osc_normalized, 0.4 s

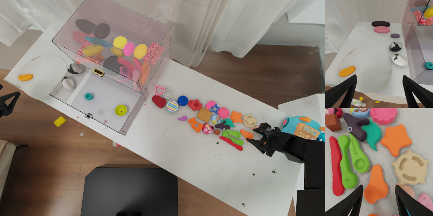R 389 -581 27, 33 39 -86, 77 -64 1, 51. L 521 372 162, 83 -30 -47, -35 -94 -1, 73. Camera 339 -188 686, 24 0 -97, 2 -100 1

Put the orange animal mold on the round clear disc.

[0.008, 0.002, -0.038, 0.000, 0.000, 0.000, -0.03, 0.000, 0.000, 0.000, 0.000, 0.000, 0.000, -0.49]
